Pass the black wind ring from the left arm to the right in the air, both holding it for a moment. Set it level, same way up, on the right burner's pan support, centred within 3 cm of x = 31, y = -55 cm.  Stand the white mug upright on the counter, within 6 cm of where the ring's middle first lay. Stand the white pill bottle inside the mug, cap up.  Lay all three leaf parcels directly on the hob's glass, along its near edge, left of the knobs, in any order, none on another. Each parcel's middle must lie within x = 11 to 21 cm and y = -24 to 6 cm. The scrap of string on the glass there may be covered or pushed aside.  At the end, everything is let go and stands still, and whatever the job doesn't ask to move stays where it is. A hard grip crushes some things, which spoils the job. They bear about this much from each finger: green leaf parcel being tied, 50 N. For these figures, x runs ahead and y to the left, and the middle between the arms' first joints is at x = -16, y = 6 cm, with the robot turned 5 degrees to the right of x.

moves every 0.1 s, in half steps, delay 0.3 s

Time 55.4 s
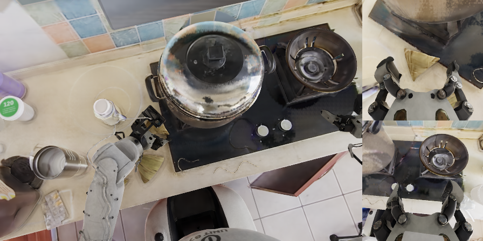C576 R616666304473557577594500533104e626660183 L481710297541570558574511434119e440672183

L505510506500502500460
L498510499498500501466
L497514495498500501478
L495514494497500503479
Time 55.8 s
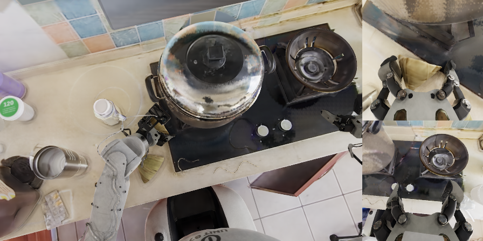C576 R616666304473557577594500533104e626660183 L484715300543569558574511433102e442673186

L495514494497500503479
L491504489
L486494483
L480474477
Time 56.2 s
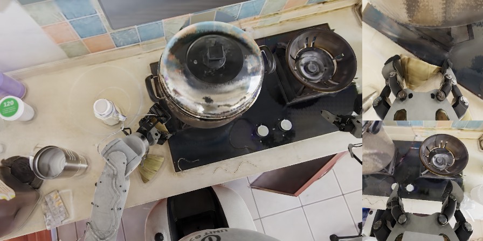C576 R616666304473557577594500533104e626660183 L484715300543569558573511433095e442672186

L478454477
L474444475
L472444475
L483466486
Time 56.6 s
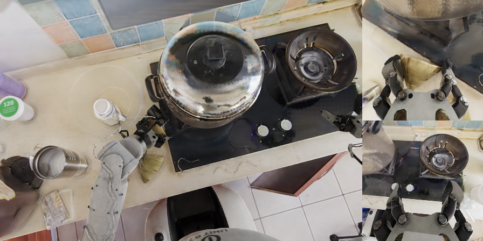C576 R616666304473557577594500533104e626660183 L482712297542571557573510433095e441672184

L495486496
hold
hold
hold
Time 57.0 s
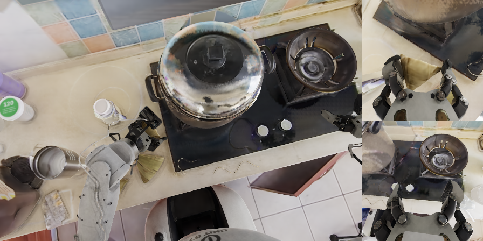C576 R616666304473557577594500533104e626660183 L478704293542571557573511433095e438671181

hold
L518500489501512498490
L537502476501524496490
L554504468503532497490
L559504466503534497490
L563502465501534496490
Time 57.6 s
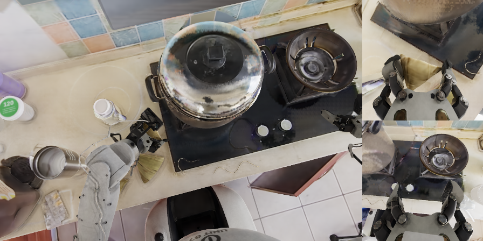C576 R616666304473557577594500533104e626660183 L481704291546570555569510429095e437671180

L562504467501534498490e464482522
L564502469502532499490e460480528
L558504468501530502490
L564502467499528502490
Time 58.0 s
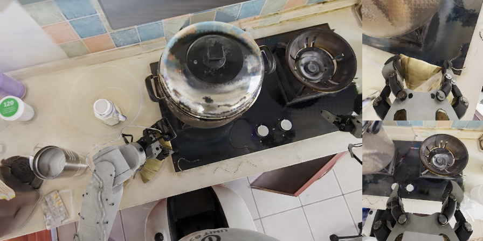C576 R616666304473557577594500533104e626660183 L493704284560568543551510414095e435670181

L568502470499526502490
L569500473499524502490e488486545
L568502475499524504490e484482552
L563504478500528506490
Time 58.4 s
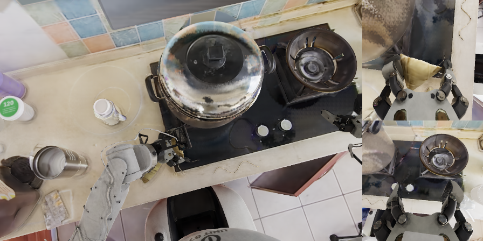C576 R616666304473557577594500533104e626660183 L505705278567568530532510406095e432668187

L569506479501530504490
L568508481500532500490
L563514484501536498490e512480569
L552522489501532498490e505474566
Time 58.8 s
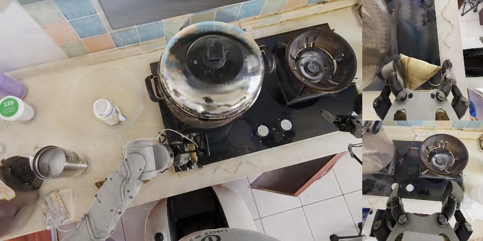C576 R616666304473557577594500533104e626660183 L519706272569570517514510402095e432666196

L538530493499526502490
L525532495499516502490
L513528498500508500490
L502520499500504500518e486480525
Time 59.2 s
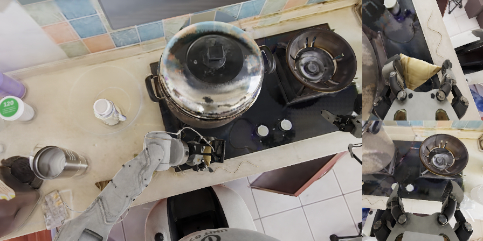C576 R616666304473557577594500533104e626660183 L531709269573569501491511401095e435664206

L502512499500502500518e481474528
L497506503499502502514
L498506501
L498492501
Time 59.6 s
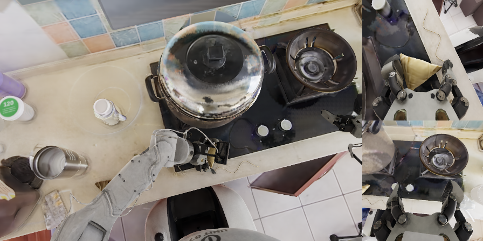C576 R616666304473557577594500533104e626660183 L534713268573568497486511402103e436662211

L501480498
L500464500
L499452504e475472522
L498444506e472466525
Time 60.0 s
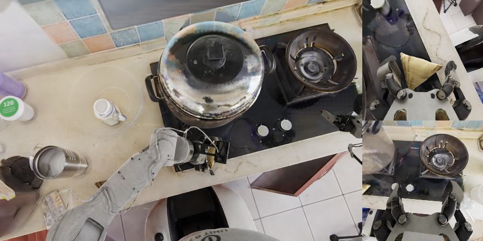C576 R616666304473557577594500533104e626660183 L533713268573569496485510402111e435659213

L494444505
L498466501
L499488502
hold
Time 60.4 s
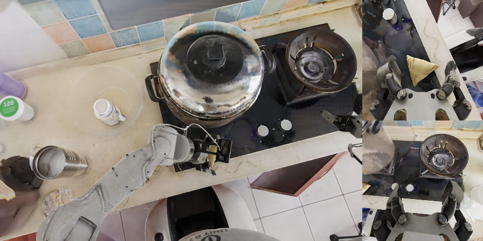C576 R616666304473557577594500533104e626660183 L534703268573569496485509402111e431656216

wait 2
L480500502502486499508
L461500503501474498508
L440504498499468498506
L434500498501464496500
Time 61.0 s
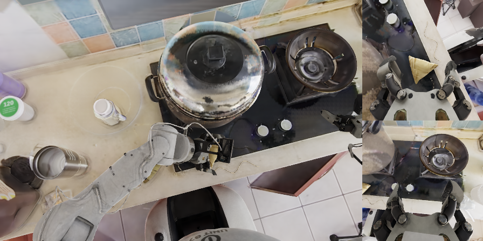C576 R616666304473557577594500533104e626660183 L533700269573569498487511401112e429654216

L430502497501460496500
L433500494499462496500
L435502495499462496500
L436502497501462496500e475500419
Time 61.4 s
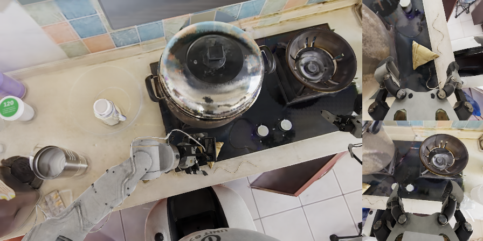C576 R616666304473557577594500533104e626660183 L521700270572567516512511401119e420655204

L440502496499462496500e482502421
L443502495497460497500
L443504495499460498500
L445504494499462498500
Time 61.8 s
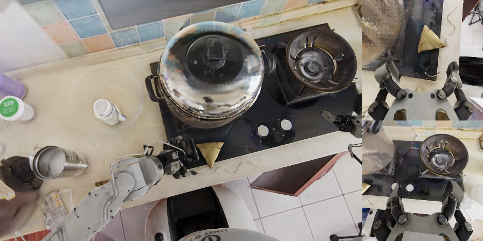C576 R616666304473557577594500533104e626660183 L508700270567565536539511409119e413654189

L443504495499462498500
L440502496499462498500
L439500496499462496500e499494441
L441500494501466496500e502496444
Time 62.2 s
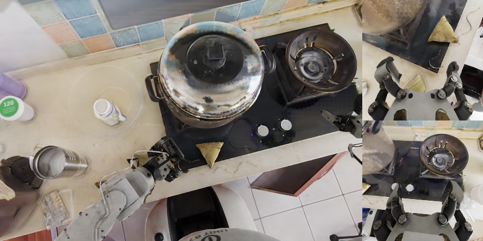C576 R616666304473557577594500533104e626660183 L496700270555564554564510424119e410652177

L462502495501478498500
L468502496500482500500
L467498498501482498500
L467500498501484498500
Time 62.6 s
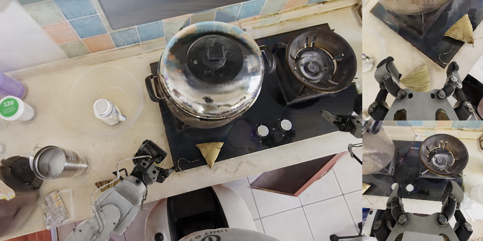C576 R616666304473557577594500533104e626660183 L484700270541563566581508442119e409650167

L480500498501490498500
L484500499501492498500
L484500499500490500500
L485500500500490500500
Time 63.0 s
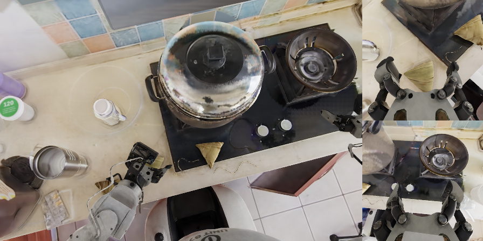C576 R616666304473557577594500533104e626660183 L478700270534563570587508452119e408649164

L488500498501492498500
L488500498501494498500
L488500498500492500500
L487498500500490500500e510508488
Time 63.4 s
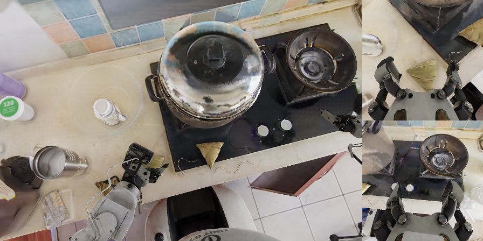C576 R616666304473557577594500533104e626660183 L475700270530562573590507457119e408648162

L494500500500494500500
hold
hold
hold
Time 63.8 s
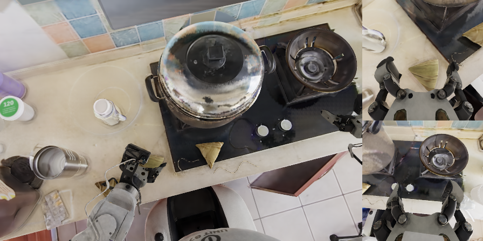C576 R616666304473557577594500533104e626660183 L473700270526562574592507462119e409648160

hold
L499524502
L499548502
L501562498
L501564496
L501550496e521520492
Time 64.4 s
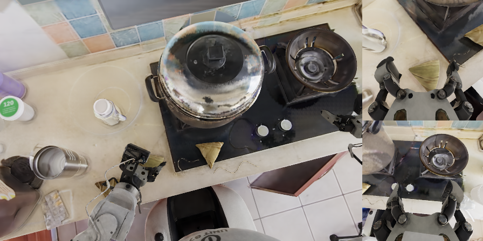C576 R616666304473557577594500533104e626660183 L472702270525561575593507463119e410650160

L501536496e519516491
L500520500501498498469
L500512500500498500469
L501508498500500500479
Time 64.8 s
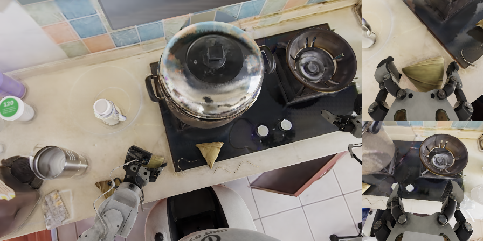C576 R616666304473557577594500533104e626660183 L472713270525562574593507463119e413653159

L499508498498500499484
L499508496498500499484
L499508496498500501484
L499498496
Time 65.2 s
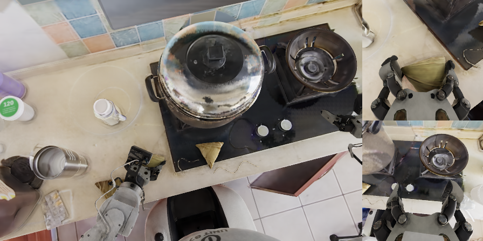C576 R616666304473557577594500533104e626660183 L472714271525561575593507464105e415654159

L499488496
L501468498
L501450502
L501440504
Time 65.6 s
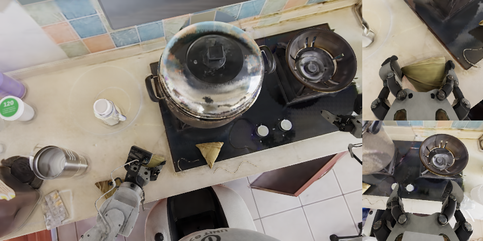C576 R616666304473557577594500533104e626660183 L472714270525562575593507464105e415654159

L501438504
L501458504
L501480504
L499494502
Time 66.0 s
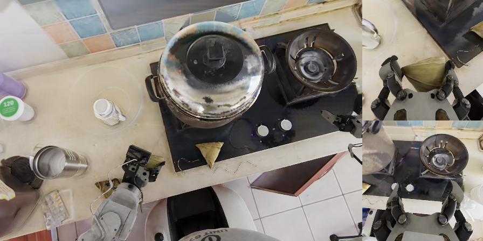C576 R616666304473557577594500533104e626660183 L472706269524563574593507464105e413652158

L501494502
L501494502e506504494
L501496502
hold
hold
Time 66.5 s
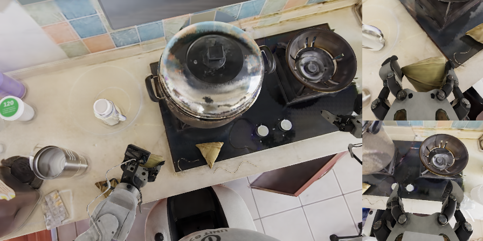C576 R616666304473557577594500533104e626660183 L472702270524562574593507464104e412651159

hold
L528494504501508498490
L555492506501514498490
L569490507501514498490
L574492506501514498490
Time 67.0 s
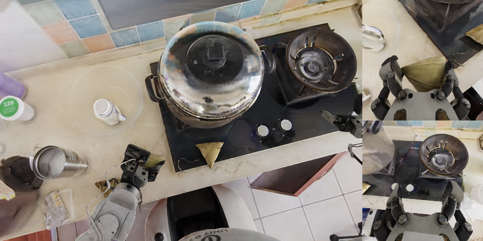C576 R616666304473557577594500533104e626660183 L473702270525562574593507463104e413652159

L575492506501514498490
L574492506501514498490e542540521
L574492504501512498490e546538520
L575492502499512498490
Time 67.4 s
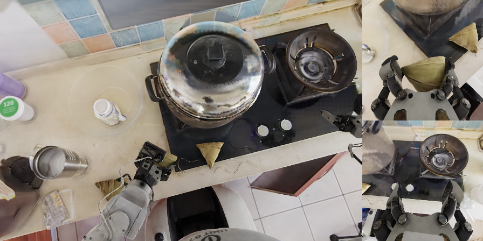C576 R616666304473557577594500533104e626660183 L487700271533561572588506454104e417657163

L575494500501514498490
L573492501502512501490
L575496496500512500490
L577494494501514498490e549528519
